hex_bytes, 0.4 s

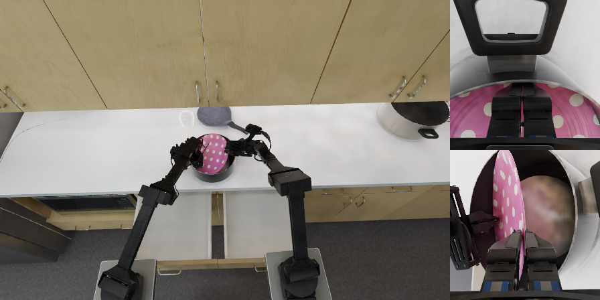R 0 1039 658, -64 66 40, 75 65 14, 3. L -163 1119 653, -17 98 13, -36 -18 91, 0. Camera 1179, -1 84 54, 100 1 0

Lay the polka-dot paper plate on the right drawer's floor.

7F880380B7FB7FA7F4FFF8428396A2807803802FFF
